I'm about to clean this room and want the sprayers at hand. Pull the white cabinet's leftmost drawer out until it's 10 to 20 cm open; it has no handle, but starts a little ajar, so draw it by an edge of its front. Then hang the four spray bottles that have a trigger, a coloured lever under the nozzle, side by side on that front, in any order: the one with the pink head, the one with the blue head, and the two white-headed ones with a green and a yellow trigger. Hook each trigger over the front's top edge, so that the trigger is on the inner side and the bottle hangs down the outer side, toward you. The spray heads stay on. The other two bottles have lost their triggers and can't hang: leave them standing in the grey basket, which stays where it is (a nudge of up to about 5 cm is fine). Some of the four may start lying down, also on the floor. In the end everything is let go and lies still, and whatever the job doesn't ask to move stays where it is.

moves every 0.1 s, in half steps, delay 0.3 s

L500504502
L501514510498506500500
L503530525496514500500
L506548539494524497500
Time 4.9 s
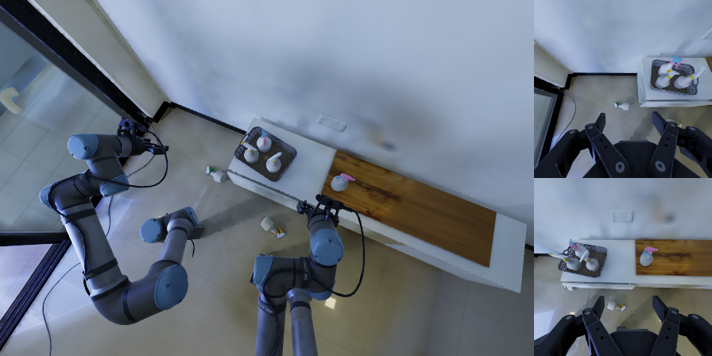C575 R549699275516588545593502463088 L384701343520588543592498461088

L509566547494530495500
L510582553493536493500
L514598556493540493500
L518614558493544491500
L524628555495548489500
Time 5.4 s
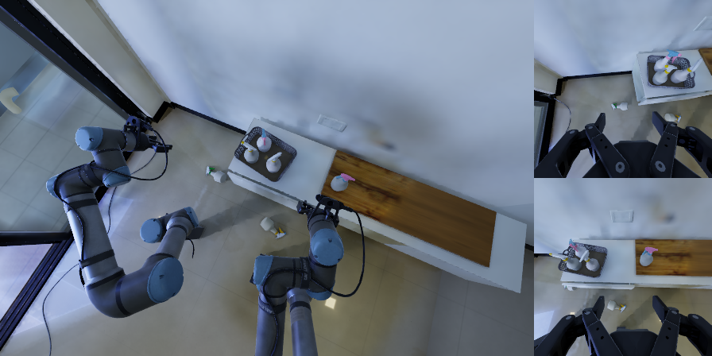C575 R549699275516588545593502463088 L386711349527589537585495448088

L529638549496552485500
L536646540498554482500
L541652531500554480500
L546658519503554476500
L549660507505552474500
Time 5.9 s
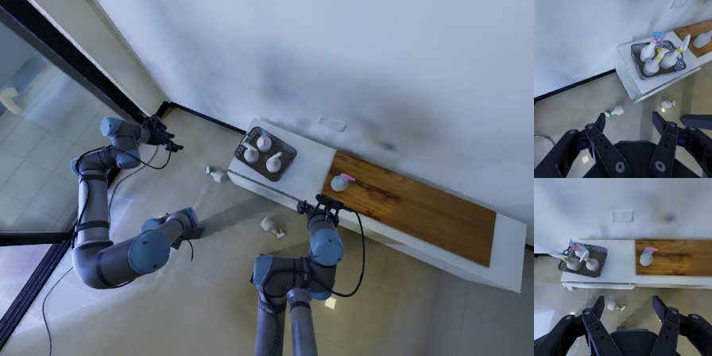C575 R549699275516588545593502463088 L391738361545587519561486422088

L553658494507550471500
L556654482509546471500
L560646470511544469500
L561638460513540469500
L560626450514536467500
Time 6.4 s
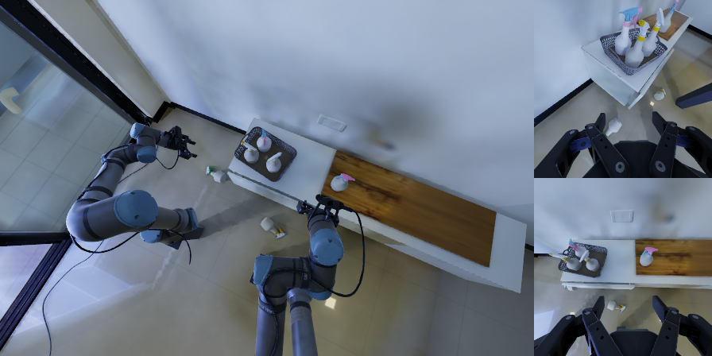C575 R549699275516588545593502463088 L401773364565576499521481404088

L558616444514530467500
L555602442513526469500
L553590441515522471500
L549576441515518475500
L542564444513514477500
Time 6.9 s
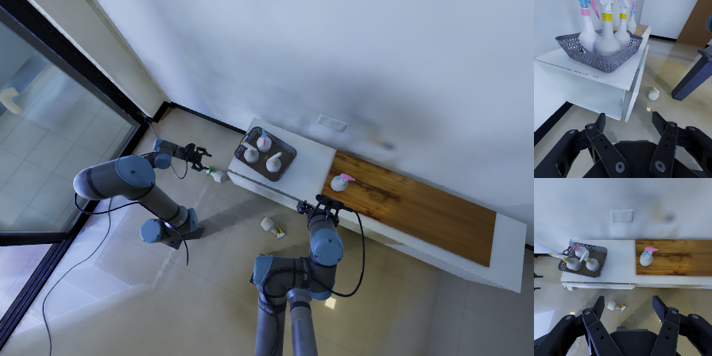C575 R549699275516588545593502463088 L415802354580558485489490401088

L535552452510510481500
L528540461510508483500
L521528470507506489500
L514516481505504492500
L507508491
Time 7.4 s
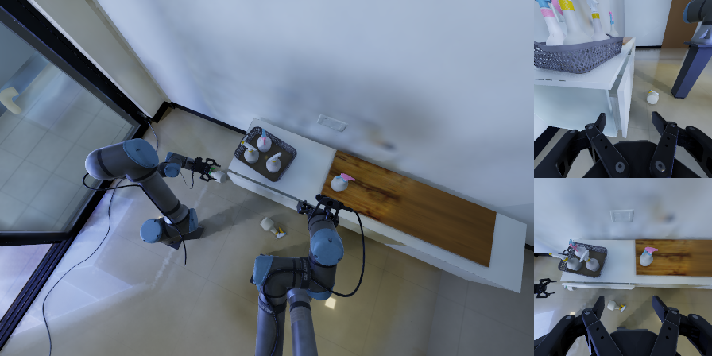C575 R549699275516588545593502463088 L424817342587545480476503403088

L502502496
hold
hold
hold
L508506497
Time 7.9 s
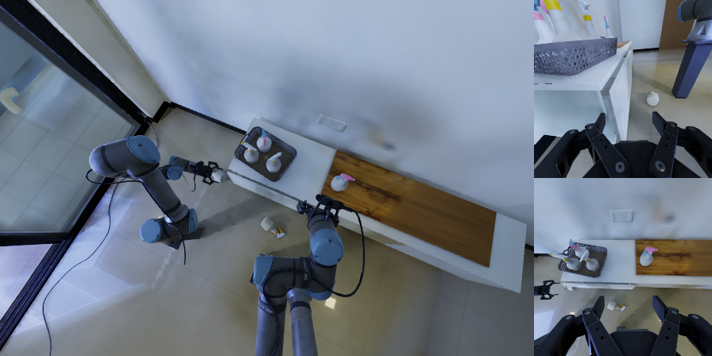C575 R549699275516588545593502463088 L427820338589541480474507404088

L519510494
L527512491
L529512489
L529512489500502498500
L529512489
L529512491
L529514493
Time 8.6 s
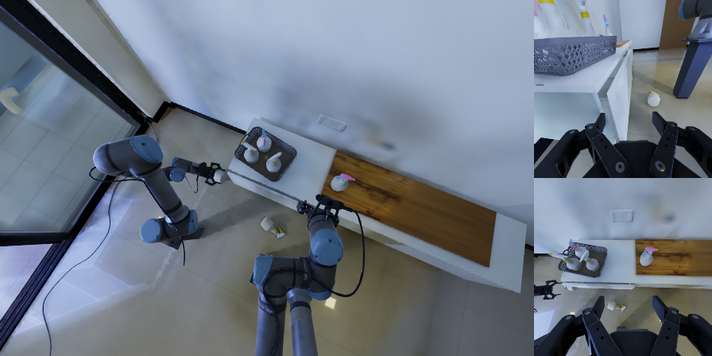C575 R549699275516588545593502463088 L431822337589541480474507404088

L529514493
L529514493
L522510486
L514510481
L499504476
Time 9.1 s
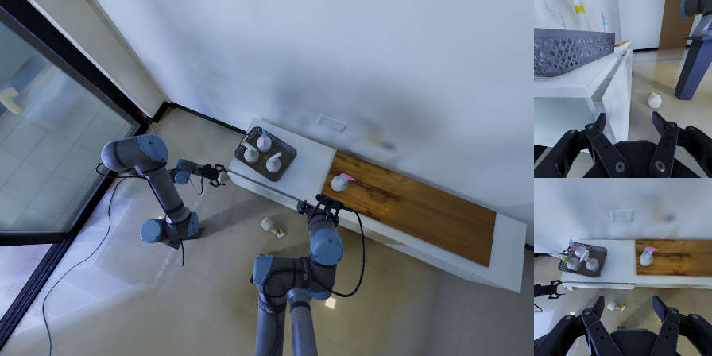C575 R549699275516588545593502463088 L437825335589541479474508404088

L493504471
L488502466
L487502468
L487500472
L485500470
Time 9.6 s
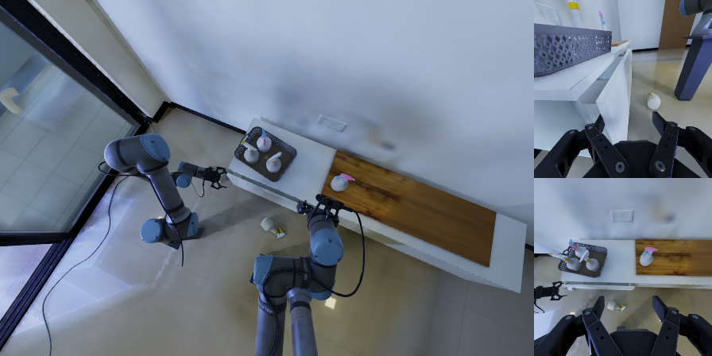C575 R549699275516588545593502463088 L439826330589541479474508404088

L487500472
L487500470
L487500472
L485500470
L487500472
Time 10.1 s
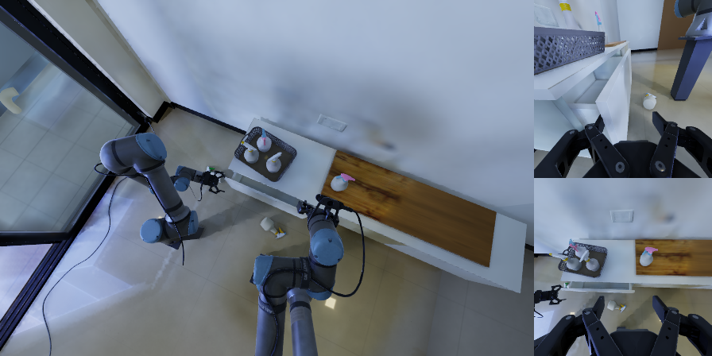C575 R549699275516588545593502463088 L436827324589541479474508404088

L487500472
L487500472
L485500470
L487500470
L487500470
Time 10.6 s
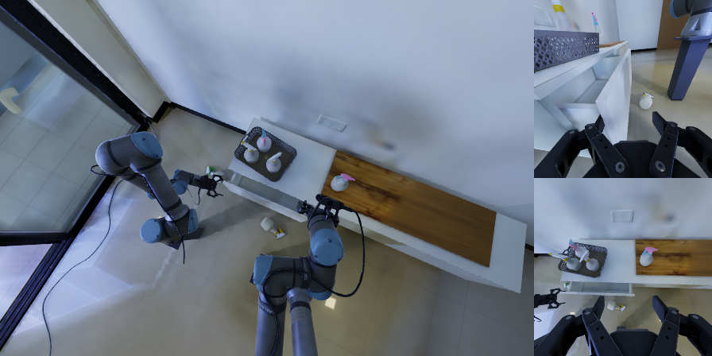C575 R549699275516588545593502463088 L433827317589541479474508404088

L489500475
L490502479
L491490493
L491478505
L476442516
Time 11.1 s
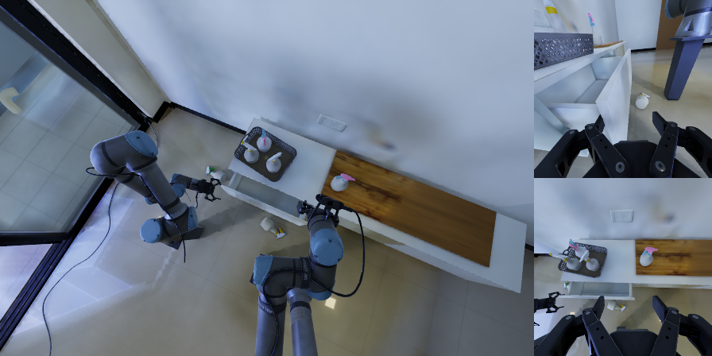C575 R549699275516588545593502463088 L430826311589541479474508404088

L462418518
L447400488508500515468
L447402454515500530468
L465438454511500525469
L484474482505498513484
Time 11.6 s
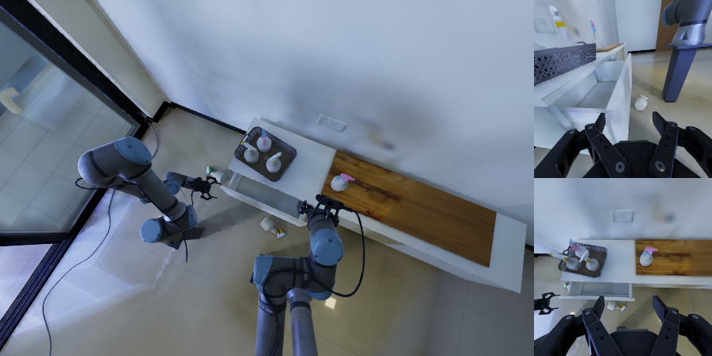C575 R549699275516588545593502463088 L425816312589541479474508404088

hold
hold
hold
hold
L500500498500502500500
